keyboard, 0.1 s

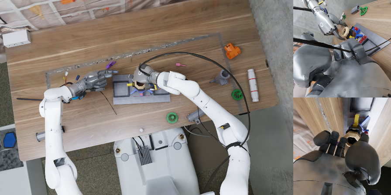R -25 1234 290, 9 99 10, 73 1 -68, 76, tips -62 -116 240, -60 -208 239, -11 -127 172, 11 -127 167, 23 -134 139. L -156 1128 286, 98 -14 -15, 19 90 39, 77, tips -84 122 219, -85 215 219, -32 148 127, -13 151 125, 2 166 111. Camera 1384, 0 99 16, 100 0 0

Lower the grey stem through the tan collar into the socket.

R> r8 s1 z3 L> z2
